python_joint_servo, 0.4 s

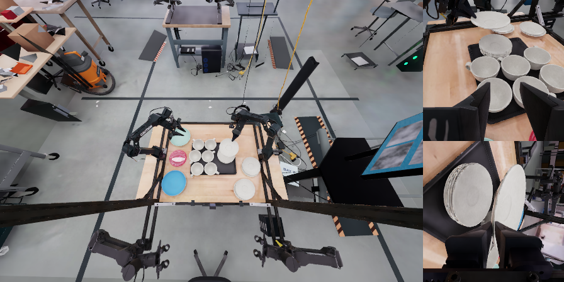R joints -47 110 78 -83 -53 -28, 106 -171 165, -73 42 -54, -46 28 84, 3. L joints 64 70 56 -60 60 71, 130 224 241, -27 -84 -47, -95 30 2, 32. Camera -301 4 1055, 41 0 -91, 0 -100 0
right.servo_j([-0.816, 1.924, 1.368, -1.454, -0.922, -0.482])
right.gripper.move(0.003)
left.servo_j([1.109, 1.216, 0.978, -1.051, 1.050, 1.231])
left.gripper.move(0.032)

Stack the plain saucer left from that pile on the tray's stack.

right.servo_j([-0.787, 1.955, 1.247, -1.265, -0.927, -0.439])
right.gripper.move(0.000)
